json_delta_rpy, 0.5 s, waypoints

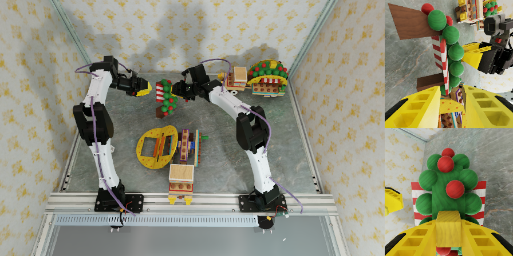R 478 77 161, 33 74 -59, 18 -66 -73, 24. L 466 199 196, 14 -85 -51, -15 -52 84, 26. Camera -165 3 954, 49 -1 -87, 0 -100 1

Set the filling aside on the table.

{"right": {"position": {"x": 0.5, "y": -21.5, "z": 7.0}, "rotation": {"roll": -3.4, "pitch": 0.6, "yaw": -0.5}, "grip": 0.00}, "left": {"position": {"x": 0.1, "y": 0.0, "z": -1.6}, "rotation": {"roll": 0.3, "pitch": -0.1, "yaw": 0.1}}}
